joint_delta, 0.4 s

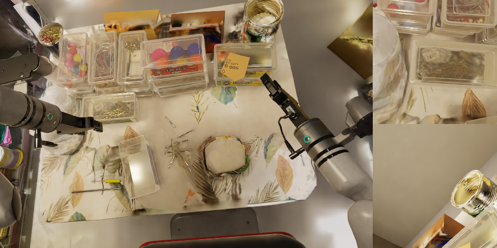R joints -33 129 -102 -121 -132 -36 189, 388 -181 178, 90 26 -34, -11 -62 -77, 39. L joints -41 -97 72 95 136 127 -205, 336 267 163, 8 -9 -99, 3 -100 9, 44. Camera 156 -19 715, 28 8 -96, -9 -99 -11

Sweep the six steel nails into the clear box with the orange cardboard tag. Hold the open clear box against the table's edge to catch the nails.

R423501340568573680524492 L416509573294458496445491
